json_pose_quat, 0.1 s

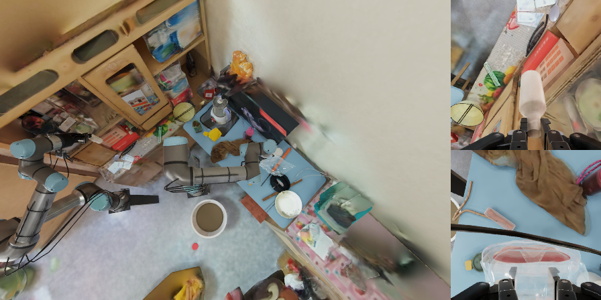R 89 -802 250, 1 -2 -100, 72 -70 2, 40. L 372 213 472, 48 -23 -84, 43 90 0, 18. Camera -124 -517 1425, 26 -5 -96, -19 -98 0
{"right": {"position": [0.089, -0.802, 0.250], "rotation": [0.012, 0.921, 0.388, 0.002], "gripper": 0.040}, "left": {"position": [0.372, 0.213, 0.472], "rotation": [0.273, 0.211, 0.937, -0.062], "gripper": 0.018}}

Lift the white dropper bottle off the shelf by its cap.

{"right": {"position": [0.146, -0.699, 0.279], "rotation": [0.005, 0.896, 0.444, 0.001], "gripper": 0.000}, "left": {"position": [0.289, 0.257, 0.472], "rotation": [0.257, 0.404, 0.870, -0.119], "gripper": 0.000}}
